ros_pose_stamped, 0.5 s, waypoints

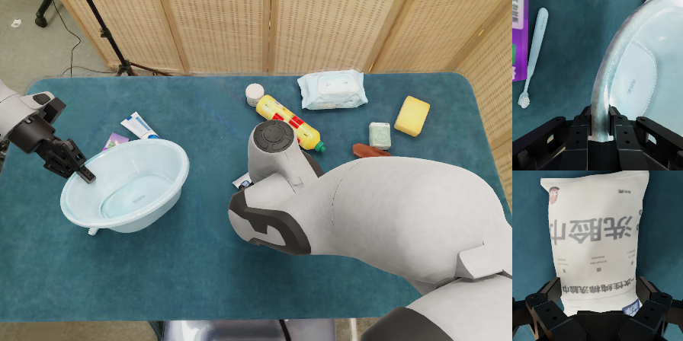R 492 -25 31, 2 2 -100, -46 89 1, 85. L 460 379 169, -46 -66 -59, 12 -71 70, 11. Camera 233 -19 837, 37 3 -93, 6 -100 -1
right_pose: {position: {x: 0.4919, y: -0.0249, z: 0.0313}, orientation: {x: -0.237, y: 0.972, z: 0.007, w: 0.011}}
right_gripper: {position: 0.0850}
left_pose: {position: {x: 0.4599, y: 0.3793, z: 0.1695}, orientation: {x: 0.891, y: -0.034, z: -0.243, w: 0.383}}
left_gripper: {position: 0.0112}

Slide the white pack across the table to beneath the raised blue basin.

right_pose: {position: {x: 0.5089, y: 0.0209, z: 0.0201}, orientation: {x: -0.237, y: 0.972, z: 0.000, w: -0.001}}
right_gripper: {position: 0.0849}
left_pose: {position: {x: 0.4599, y: 0.3794, z: 0.1694}, orientation: {x: 0.891, y: -0.034, z: -0.242, w: 0.382}}
left_gripper: {position: 0.0004}
